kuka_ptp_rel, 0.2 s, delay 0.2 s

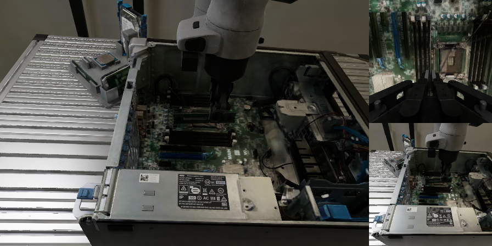R joints 39 -2 -14 -161 1 159 42, 337 160 97, -1 1 -100, -89 -45 0, 3. Camera 722 256 465, -64 -27 -72, -46 88 8

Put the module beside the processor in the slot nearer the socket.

PTP_REL {A1 0.16, A2 0.11, A3 -0.13, A4 0.05, A5 -0.01, A6 -0.03, A7 0.03}
GRIP(0.2)
